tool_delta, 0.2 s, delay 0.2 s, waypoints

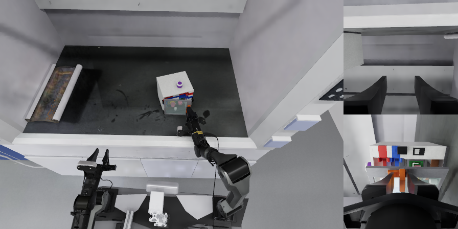R 97 834 517, -25 0 97, 1 100 1, 23. L -315 838 292, 7 14 99, -100 -1 7, 41. Camera 940, 1 86 51, 100 -1 0

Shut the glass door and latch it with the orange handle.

R516500531500499501499 L499500500501500500501
